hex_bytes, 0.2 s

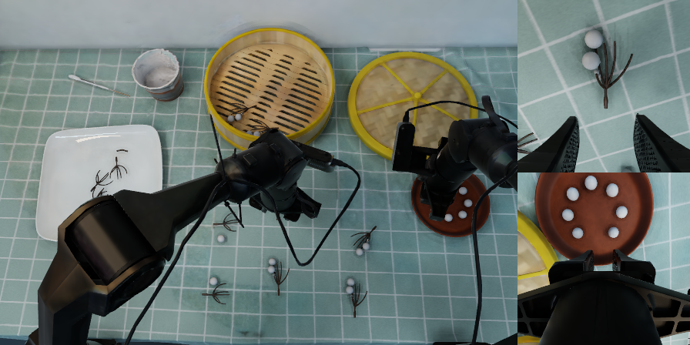R 280 803 289, 0 100 1, -26 1 -97, 23. L 10 804 262, 0 100 0, 93 0 -37, 36. Camera 855, -3 92 38, 100 3 0

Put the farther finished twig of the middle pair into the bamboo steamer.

800800800800800800C5C7FF80181580C7F6801A24
